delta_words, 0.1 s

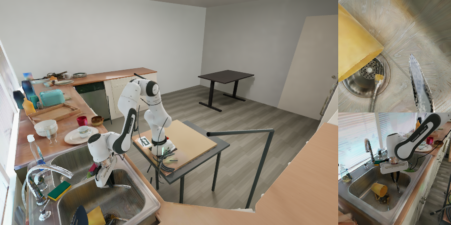R -345 821 691, 13 99 -5, 5 4 100, 16. Camera 814, 0 44 90, 100 0 0

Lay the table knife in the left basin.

R right 13 down 66 near 22 tipnear 1 cw 1 close 16
